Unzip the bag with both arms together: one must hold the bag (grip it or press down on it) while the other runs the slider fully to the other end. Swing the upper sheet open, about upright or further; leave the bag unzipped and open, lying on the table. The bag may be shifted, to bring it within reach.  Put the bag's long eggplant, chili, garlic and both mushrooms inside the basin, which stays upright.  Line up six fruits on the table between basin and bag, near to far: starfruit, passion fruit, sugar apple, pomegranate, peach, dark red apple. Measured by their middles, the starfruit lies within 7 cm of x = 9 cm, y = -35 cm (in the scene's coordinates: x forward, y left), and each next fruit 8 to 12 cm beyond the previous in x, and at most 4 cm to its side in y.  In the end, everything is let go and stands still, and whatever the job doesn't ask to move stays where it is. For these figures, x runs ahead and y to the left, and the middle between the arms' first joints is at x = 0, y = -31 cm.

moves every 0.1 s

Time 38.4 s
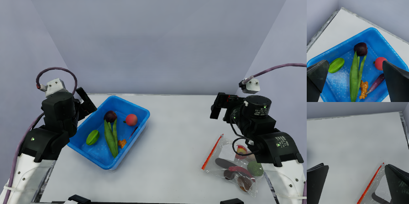C549 R568623347504535593600507494092 L422622350466532589588478541092

R502515502495504498460 L507512499497497499500
R505530504490509497460 L515524498493494499500
R506532504489510496460 L514525498493493499500
R508536504488512496482 L509533507490489499500
R511533503489513496487 L500536514489485499500
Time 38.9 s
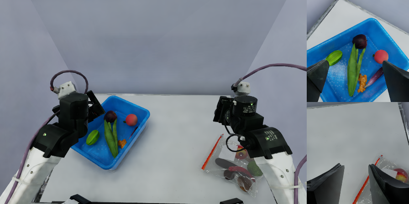C549 R568632349510545589599502488039 L428630351464539585587482545092

R511533503489514496500 L499538519489483498500
R511534503488514495500 L501538522490484498500
R511535503488514495500 L500531523493485497500
R512534502488514495500 L500523524496485497500
R511526500492512496500 L499512520499488497500
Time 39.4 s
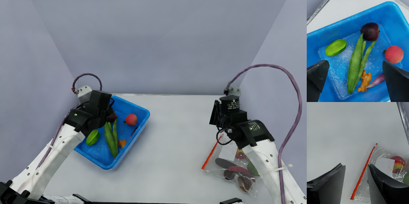C549 R570645351522557579597495476037 L431649360453554570580492560092

R511525500492512495500 L499513521500488498500
R510526500491513495500 L498516522499488498500
R511529501490514494500 L498519526498487499500
R510526500491512495500 L496516523499489499500
R511524499492512495500 L494518522498489500500
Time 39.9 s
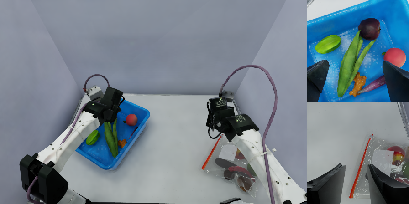C549 R571656352532565568594489467037 L434661368449560561575496567092

R511524498492512495500 L493517523498488500500
R511528499490513494500 L495520528498487500500
R510526499491511494500 L495517524498489500500
R510526499490511494500 L494521521496488500500
R511523498491512493500 L493519521496488500500
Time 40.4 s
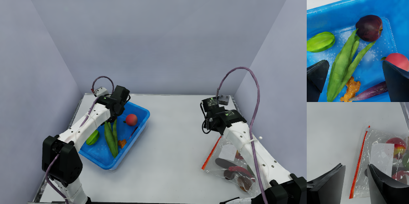C549 R573666353540572557590482459037 L436672377444565552568500573092

R512526499490513493500 L494521527496486500500
R511520499492511493500 L494520520496488500500
R511519500492512493500 L494524518493487500500
R512518501492513493500 L494524517491487500500
R512520503492513492500 L495523521491486499500
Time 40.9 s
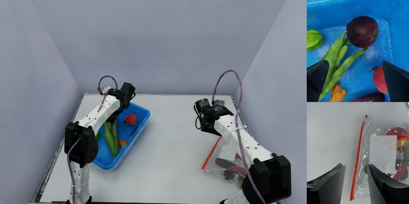C549 R574679353548577541584472454037 L438682388439569540559505581092

R512524503490513492500 L494532517491488500500
R513521501491513492500 L493535510492491500500
R513516501492512492500 L493532506494493501500
R514511501494511492500 L494524508497495500500
R514503499496509492500 L494512508500495500500
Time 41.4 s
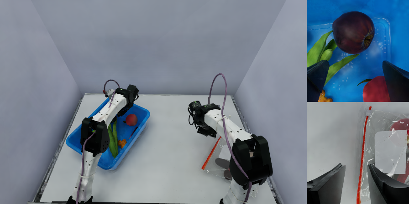C549 R574690355554580526578463450037 L439697393437572529553513584092

R515502500496509492500 L493503505500496500500
R515502500496508492500 L492496503501496500500
R515504501496508492500 L493494501501497500500
R515505499495507492500 L492495499500497501500
R515502498496507493500 L492496499
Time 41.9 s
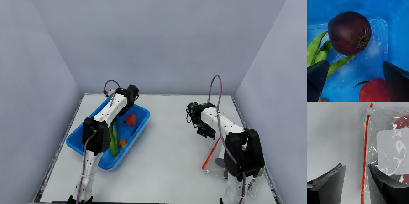C549 R575695355557580518574459447037 L439698394437572530553511584092

R514500499496506493500 L493496499
R514499499497506493500 L494498500
R514499499496506493500 L496500498
R513498499496505493500 L499501499
R513495499497504493500
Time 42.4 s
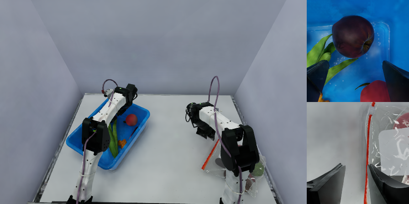C549 R575699356559580512571455446037 L437697394436572528550512586092

R513493498498503493500
R513491497499503494500
R513491497499502494500
R513491497499502494500 L500498501
R513491497499502494500
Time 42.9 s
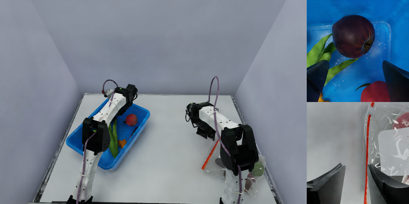C549 R576699356560579511570454445037 L437697394436572527550512586092

R511491498499502494500
R508493499499501496500
R504496500
hold
hold
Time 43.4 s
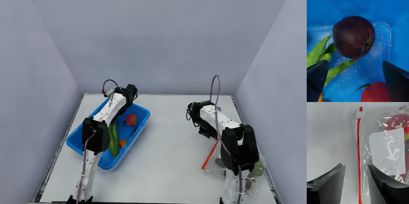C549 R579696355564576510567451445037 L437697394435571527550513586092

R499502500
R499501500
R499501500
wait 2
R508509503500501500500 L497504500500503500500
R518517505500502500500 L493508499500506500500
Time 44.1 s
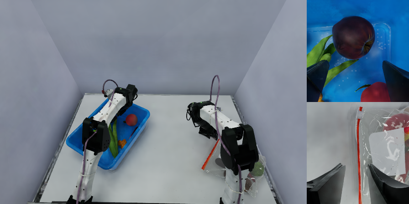C549 R580697356564576509567451444037 L436699394435571527551514585092

R525525507 L489513499500509499500
R527530505 L486506503503511498500
R524532505 L483499514507509496500
R520531506 L481499520508507496500
R515525507501497500500 L481506523507505495500
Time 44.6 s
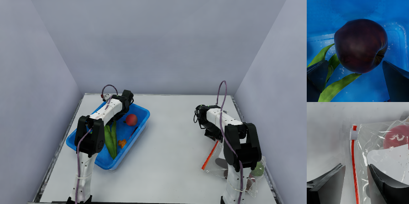C549 R589706356564576506565450442037 L430706393436570531557517580092

R511519506 L481514521505504496500
R506512505 L486512516503504496500
R502508504 L490510513502503496500
R500506501500498500463 L496508508501503496500
R500506499500499500463 L500508504500503496500
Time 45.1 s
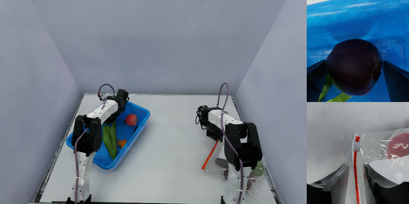C549 R592709358564576508566450443021 L425708398437569535558513580092

R500506498499499500476 L501509502499503496500
R499507499500500501483 L501509500499502496500
R492506501501498501483 L500508500499502496500
R485505502501497501483 L500508499499501496500
R476504504501495501490 L500506499499501497500
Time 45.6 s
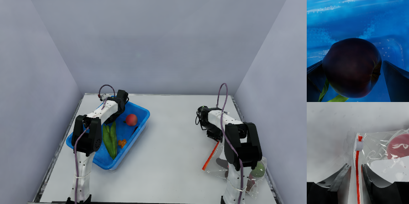C549 R592709357565576508566449444018 L425710398439571535560513579092

R469504506501493501490 L499502500
R456504508500490502490
R448504510500488503490
R456504510501491504490 L500498500
R453503511502492505490 L500497500500500500460
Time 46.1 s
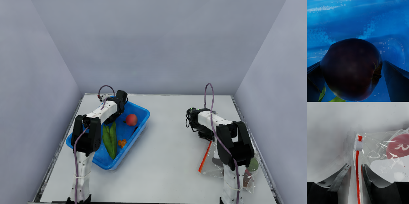C549 R581710359566573514570445455018 L425711398440572535561512579088

R451502511503492506490 L500497500500500500460
R456502510503494506490 L500497500500500500460
R450502510502492507490 L500497500500500500460
R447502509502491507490 L500496500500500500460
R456502508502493507490 L500497500500500500460
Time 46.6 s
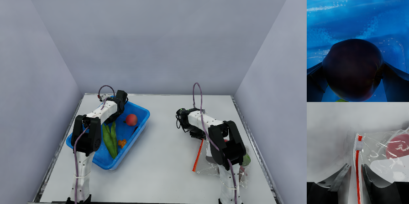C549 R570710362565573521574445461018 L425711398440572535561512579083

R456502507502493506490 L501482498501501501490
R457502506501494507490 L503467496502503501490
R456502507501494506490 L505453494503505502490
R461502505501494506490 L506453496504504501490
R463502504501494506490 L512451497505505502490
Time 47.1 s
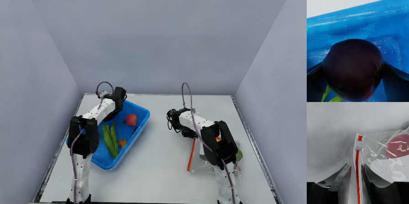C549 R558709364563573528578445469018 L425701397441571538562511577083

R464503503501495507490 L516455497503506502490
R463502504501495507490 L520454498502507503490
R467503504501496507490 L520458501503506503490
R472503503500497507490 L525452505506507503490
R479503502500499507490 L527450506508507503490
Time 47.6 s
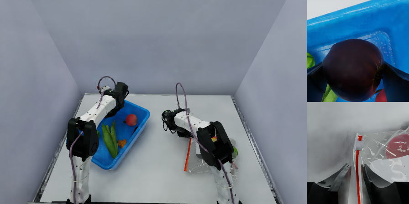C549 R552709364561573530579445472018 L430691396443571542567511573083

R482503502500499507490 L530448508509507504490
R482502502501499507490 L525455507509506504490
R482502502501499507519 L528456509511506504490
R483502502501499506519 L530460510512507504490
R485503501501500506518 L536458514514508504490
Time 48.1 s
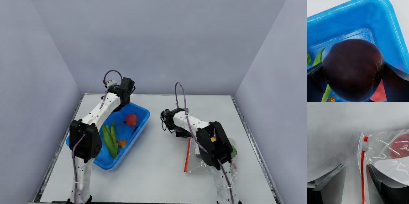C549 R548710365557576531582449473035 L440681398446567551574508567083

R494501501 L531461513514507503490
R496492498500502501500 L535461517516507502490
R494484496500503501500 L536463520517506502490
R490477493499504502500 L542460524518507502490
R494480491498502500500 L535464522517505501490
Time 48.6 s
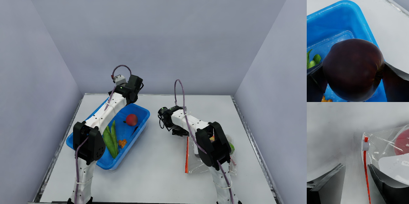C549 R542707366552579532585457469036 L453671402451559565580500560083

R499478484496503498540 L539474523515505502490
R505478479494504497540 L540488524512505503490
R506472478494505497540 L545491527512506503490
R507474481495503496514 L539495523510505503490
R514473474494506499509 L541496521511506503490
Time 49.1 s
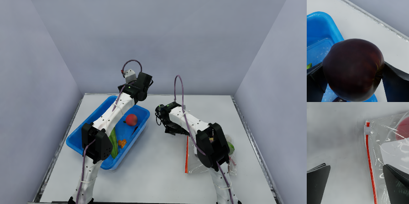C549 R538702363549582528585460466087 L466665408457550575585494553083

R521472467493508501500 L543496522513506502490
R526467461492511504500 L548495526516507502490
R524466466494509503500 L540496522514505501490
R535466467494512505500 L541500522514506501490
R545470467492515507500 L540502522516507501490
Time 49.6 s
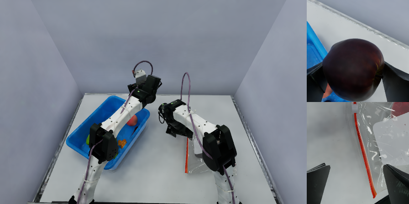C549 R539695355543588519585467459087 L478665413463541583589491544083

R544478469491513505500 L534502520515505500490
R550480473491514507500 L537516519511506502490
R550483477491514509500 L540523518508508504490
R545488478491511507500 L536523516506507504490
R546488482492510507500 L534534514503507505490
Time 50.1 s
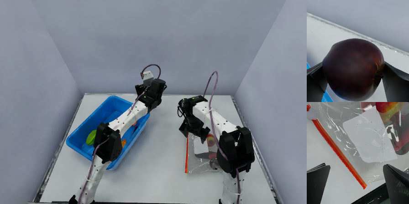C549 R554692351532595505579476443087 L487671419468533589593492536083

R542489483492508507500 L531537512500507505490
R543491482492508508500 L531538512499508505490
R537490483493505506500 L528529510500507503490
R538490482493505506500 L526532507500508503490
R536490482493505507500 L523535505500508503490
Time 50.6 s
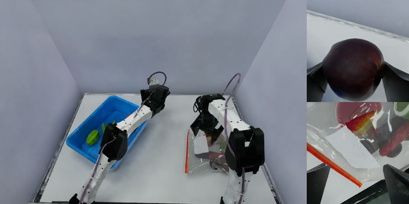C549 R565692351521598496573482434087 L492684421470535589595501531083

R540490481492507508500 L523541505500508503490
R537490481493505506500 L520542503499507503490
R525489480494502503500 L519553502497507504490
R512490481495497500500 L517558500496508504490
R506490481495496499500 L517556500497508504490
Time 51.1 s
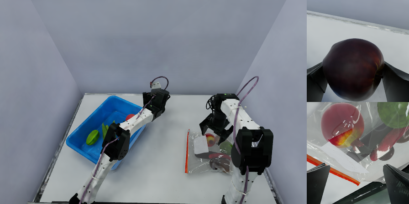C549 R574692350512599493568486428087 L494694422474535590596506526083

R506490481495496498500 L515562498495508504490
R507490481495496498500 L513559499496507504490
R507490482495496498500 L513543500498506502490
R507490483496496498500 L513526501500504500490
R506492487497498498500 L513515501502503499490
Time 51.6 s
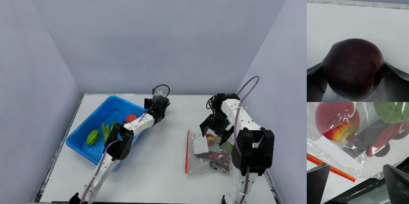C549 R574690347512599490570485430087 L494708421476539589597513521083

R505496491498499498500 L513511501502503498514
R504500496 L512510501502503498509
R503503499 L512511500502503499509
R502503501 L510512500
R501503502 L509506494
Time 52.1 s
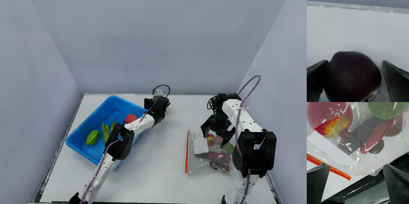C549 R575689345513598489571483432087 L496708423478537590597511520090

R500503502 L509499489
R500503503 L507490487
R500502503 L505482491
R500502503 L503473494
R500502502 L501469494
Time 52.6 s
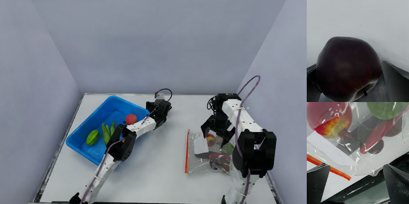C549 R575689345514598489571482432087 L498713419479539590598513517090

R499502502 L501466492
R499502502 L502464492
R500502502 L502462492502498498500
R500502502 L501460493502498498500
R500502502 L499460494502498497500
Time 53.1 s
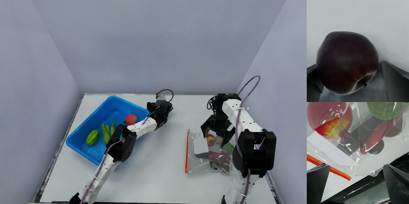C549 R575689345514598489571482431087 L499712417480540589598515516090

R500502501 L497461496503497497500
L497462498504497497500
L497465498504497497500
L497467498503497497500
L497467498503497497500
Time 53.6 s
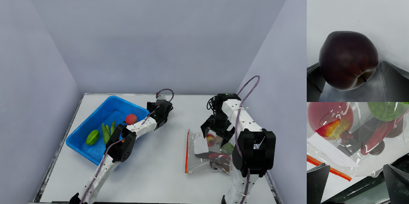C549 R575689346514598489571482431087 L499711416480541589598516515090

L498466500504497496500
L498471501504497497500
L499482501503498498500
L499497500
L499507499
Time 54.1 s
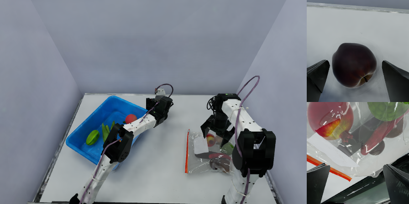C549 R575689346514598489571482431087 L499700416479537590598511519090

L499509500
L499509500
L499508500
L499508500
L499508500
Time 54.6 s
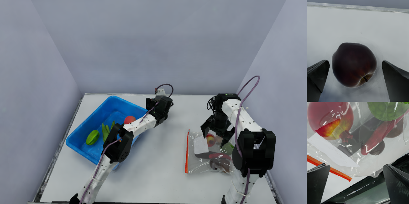C549 R575689346514598489571482431087 L499700416479537590598511519090

L499508500
L499508500
L499507500
R501501501500497500500 L506503487498502499500
R503502502500495500500 L513500474496503496500
R504503502500493500500 L519495462495505494500
R504503502500493500500 L520479469498505492500
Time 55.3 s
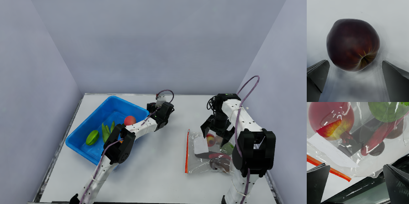C549 R575689346514599489572483432087 L499709410478543588597515517090

R506504503500491500500 L528460472501506485500
R508505504500490499500 L532453474501508480500
R508505504500490499500 L528463476499508481500
R506504503500493499500 L530471473496510481500
R505503502500495499500 L535476469494511480500
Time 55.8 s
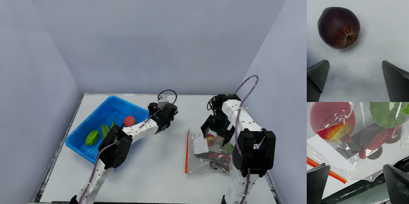C549 R576690347514599491577484438087 L508702399491548587600501509090

R505502502500496499500 L532481470493511481500
R504502501499497499500 L536479467493512480500
R504502501500497499500 L538475466494512479500
R503502501 L538474465494511480500
R502501501 L542474463493512479500
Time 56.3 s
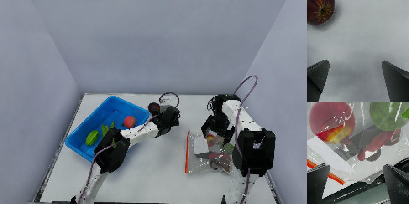C549 R577691347514599491579483440087 L518701388509557582599485500090

L544474462493513478500
L539476465493512479500
L538478464492513477500
L539477466492513476500
L533476473494511478500
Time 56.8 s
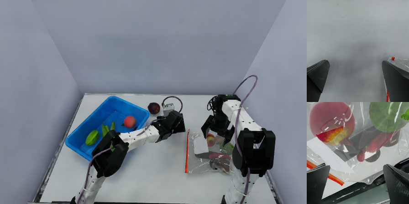C549 R577691347515599491579483441087 L528702375528563572594467492090

L534474476496511480460
L533473478498510481460
L531473479498509482460
L529474480499508484461
L523472486500506486465
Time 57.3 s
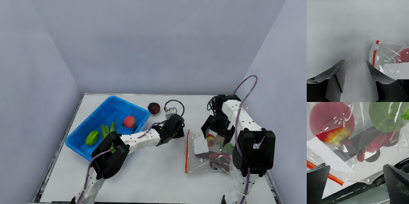C549 R577691347515599491579483441087 L536703368540564566589456489025

L519474490501505487479
L516476492501505488500
L514479493502505489500
L515479493502505489500
L515480493502505489500
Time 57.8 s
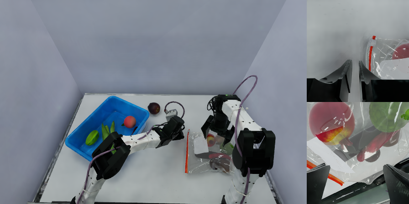C549 R577691347515599491579483441087 L537704366544563564587452488014

L516480492502505489500
L515480493502505490500
L514479494502504491500
L513478495502504492500
L512478496502504492500
